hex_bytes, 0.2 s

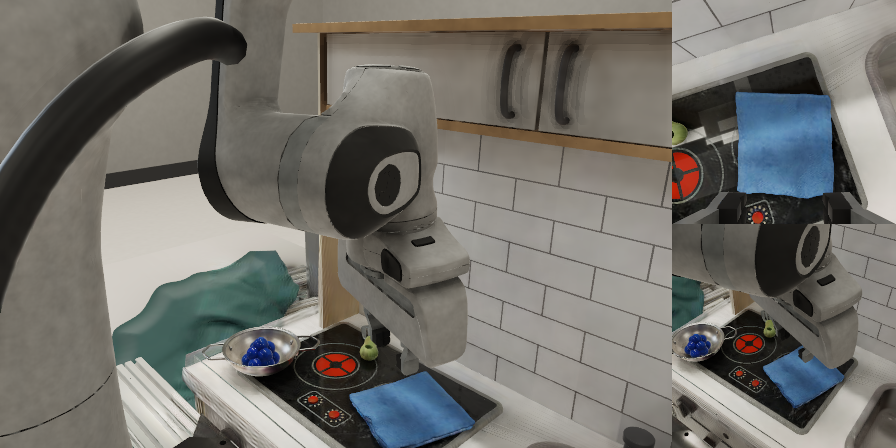R 60 308 514, 5 100 3, 41 1 -91, 44. Camera 398, 0 32 95, 100 0 0

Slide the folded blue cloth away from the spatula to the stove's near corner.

8047FD800800800800703
